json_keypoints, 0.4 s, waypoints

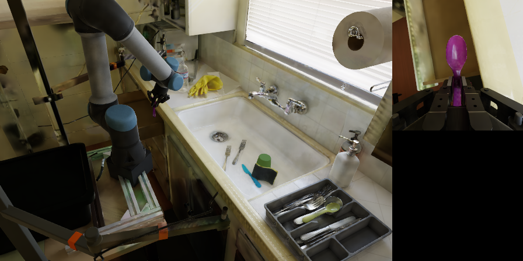R 384 124 219, -2 44 -90, 63 -69 -35, 11. Camera -634 -672 942, 72 38 -58, 46 -89 0
{"arm": {"points": [386.7, 71.6, 327.0, 374.1, 134.6, 224.4, 393.7, 113.3, 213.6]}}

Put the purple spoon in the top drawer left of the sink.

{"arm": {"points": [372.4, 201.4, 274.0, 354.2, 256.7, 168.5, 373.4, 252.2, 164.8]}}
